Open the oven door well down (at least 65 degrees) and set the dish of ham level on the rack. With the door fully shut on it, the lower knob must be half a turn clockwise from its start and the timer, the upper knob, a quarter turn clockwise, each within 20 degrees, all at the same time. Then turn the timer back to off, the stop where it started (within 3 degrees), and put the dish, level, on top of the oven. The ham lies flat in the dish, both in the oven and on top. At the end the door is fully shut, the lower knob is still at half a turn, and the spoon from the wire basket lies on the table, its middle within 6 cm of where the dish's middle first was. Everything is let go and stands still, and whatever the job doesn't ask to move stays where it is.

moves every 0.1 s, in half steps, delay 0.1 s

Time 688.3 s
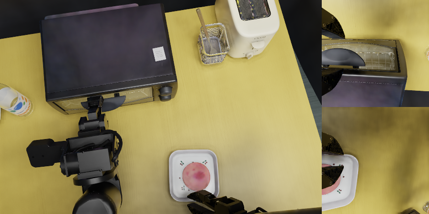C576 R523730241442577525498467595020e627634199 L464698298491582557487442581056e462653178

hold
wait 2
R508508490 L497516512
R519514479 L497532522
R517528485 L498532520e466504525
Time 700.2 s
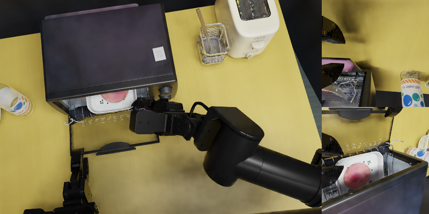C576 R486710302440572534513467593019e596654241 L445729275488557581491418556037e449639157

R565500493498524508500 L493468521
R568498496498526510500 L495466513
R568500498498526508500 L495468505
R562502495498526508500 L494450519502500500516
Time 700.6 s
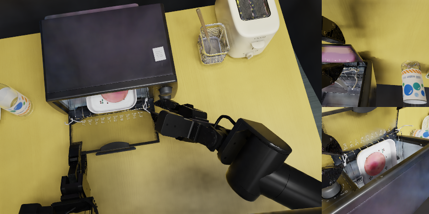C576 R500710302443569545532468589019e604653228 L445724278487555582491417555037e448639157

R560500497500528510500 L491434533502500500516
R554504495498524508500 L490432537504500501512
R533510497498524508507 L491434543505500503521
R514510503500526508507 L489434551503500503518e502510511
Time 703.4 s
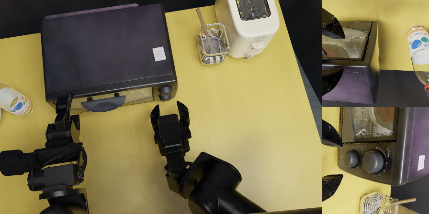C576 R508725309493557582598490516053e580657213 L445699301488568572489427567056e447647171

R494498499e521504535 L562490497484502497500
R495496503 L535492499493500496500
R494496499 L527494500495500497500
L527496498492500498500e498508518
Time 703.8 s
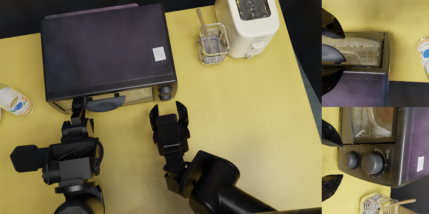C576 R507724309492557582598491516053e583657218 L454699299490576565488435575056e451650175

Re518502532 L531494500492500498500e495508522
Re520502539 L526494502494500499500
R499496506 L522496501496500499500
L518496500496500499500
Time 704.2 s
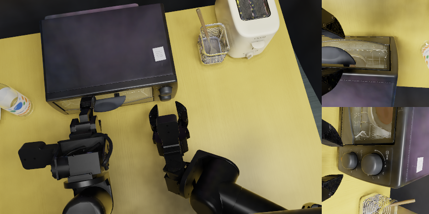C576 R507724309492557582598491516053e584657221 L459698299490579560488439578056e451651178

R503504497 L515496499496500499500
R502504498e516500532 L514496501496500499500e490502516
Re517500536 L516498499496500499500e488502518
R501496504 L512498501
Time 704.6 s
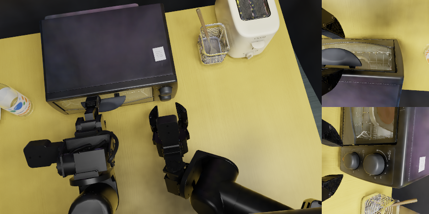C576 R507724308492557582598491515053e585657223 L463698299491581558487442580056e451652180

L506500499
hold
R502504498
hold
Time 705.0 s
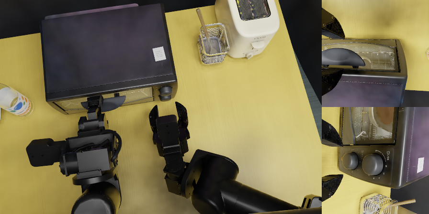C576 R507724308492557582598491516053e586657225 L464698299491582557488442581056e451652181

hold
hold
hold
hold
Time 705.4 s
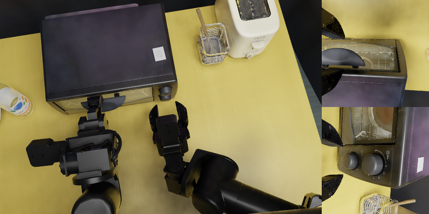C576 R507724309492557582598491516053e586657225 L464698299491582557488442581056e451652181

R498500508
R497500514
R496498518
R496498518
R497498516e502498529
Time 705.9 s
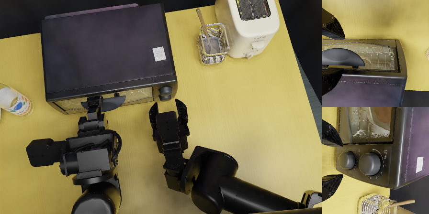C576 R507724311492557582598491516053e586657227 L464698299491582557488442581056e451652181

R495498515e503498531
R496496518
R496498509500500500473
R498500502500500502473
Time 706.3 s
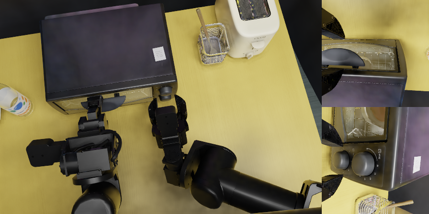C576 R506724314493557582598491515050e586657231 L464698299491582557488442581056e451652181

R498500500500500502480
R500500500500500500491
R500500500500500500491
R500500500500500500491
R498500500498500518490
R498500500495500534490
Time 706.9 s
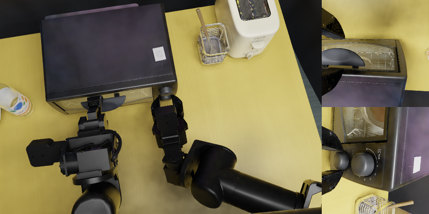C576 R506724314491557582599494516035e587657231 L464698299491582557488442581056e451652181

R498500500494500540490
R498500500494500540490e534496493
R498500500494500540490e530494492
R498500500494500540490
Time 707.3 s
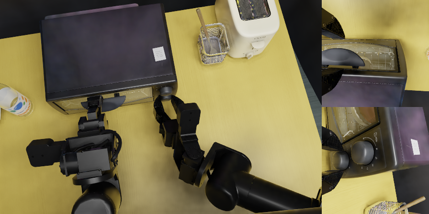C576 R506724314475556579596522515035e593656228 L464698299491582557488442581056e451652181

R500500500494500540490
R500500500494500540490
R500500500494500540490
R500500500494500538490
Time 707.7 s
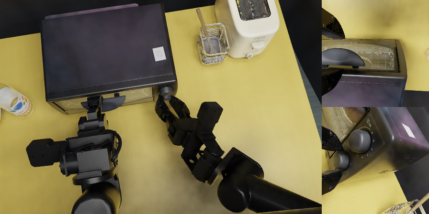C576 R505724314459549576585550513035e597656225 L464698299491582557488442581056e451652181

R500500500494500538490
R500500500494500540490
R500500500494500540490
R500500500494502538490
